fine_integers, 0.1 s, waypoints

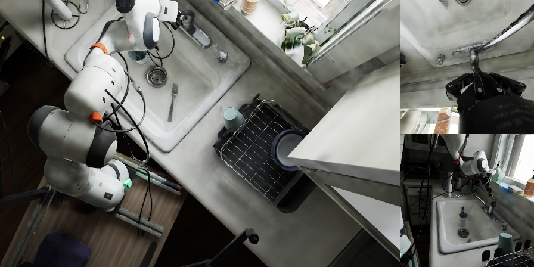R 682 -8 387, 36 -24 -90, 53 85 -2, 4. Camera 274 -294 1629, 3 2 -100, 42 -91 0
68226,-757,38674,7394,26065,-1897,409

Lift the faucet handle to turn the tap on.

69731,-996,38261,7240,26236,-1606,378
